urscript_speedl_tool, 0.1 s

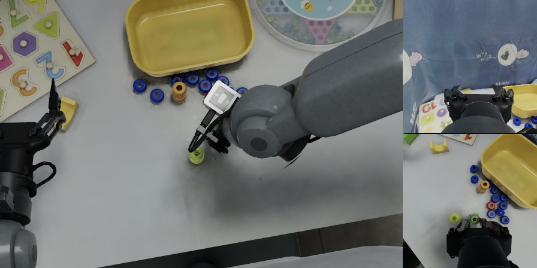R 25 1025 196, -22 97 13, 53 0 85, 27. L -285 868 243, -4 28 96, 100 1 3, 89. Camera 1080, 0 98 18, 100 0 0

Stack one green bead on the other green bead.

speedl(in_tool([-0.037, -0.004, -0.003, 0.07, -0.06, -0.10]), a=5) # right
rq_move(235) # right
speedl(in_tool([0.000, 0.000, 0.000, 0.00, 0.00, 0.00]), a=5) # left
rq_move(0) # left
